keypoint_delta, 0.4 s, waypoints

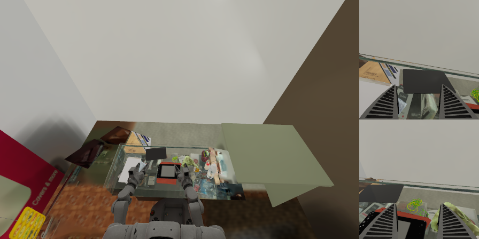R 21 1142 540, -22 43 87, 98 7 21, 79. L -295 1151 555, 13 43 89, 98 -21 -4, 78. Camera 1279, 1 73 69, 100 -1 0

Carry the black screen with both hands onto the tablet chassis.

R396532616469507469470519496 L495533606518526480508517495
